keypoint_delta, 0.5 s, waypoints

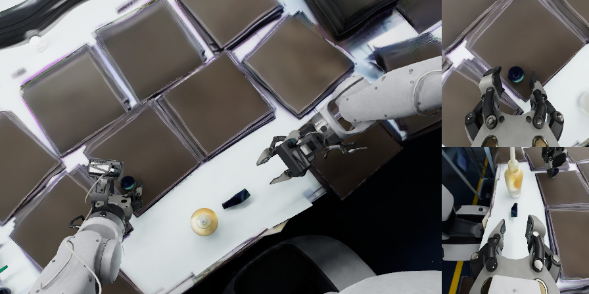R 101 857 129, -73 45 -51, -57 0 82, 44. L -222 921 109, 6 76 64, 100 0 -9, 54. Camera 963, 0 98 21, 100 0 0

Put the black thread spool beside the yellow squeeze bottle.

R500500500502500496497500504 L503507504445501503553502494
